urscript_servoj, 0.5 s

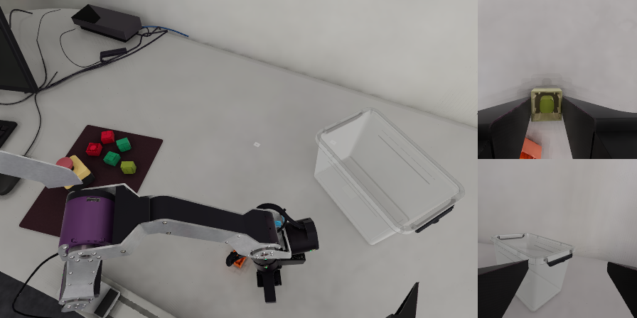R joints -1 2 2 1 -1 -7, 239 -294 222, 100 1 -1, 1 -99 12, 89. L joints -55 115 70 -36 1 7, 218 -22 24, 8 -13 -99, -87 -49 0, 31. Camera 34 -34 729, 50 24 -83, 44 -90 0
servoj([-0.0171, 0.0373, 0.0336, 0.0116, -0.0158, -0.1177]) # right
rq_move(0) # right
servoj([-0.9578, 2.0141, 1.2219, -0.6305, 0.0205, 0.1194]) # left
rq_move(166) # left

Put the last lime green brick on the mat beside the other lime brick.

servoj([-0.9553, 1.9092, 1.2816, -0.7693, 0.0206, 0.1221]) # left
rq_move(255) # left
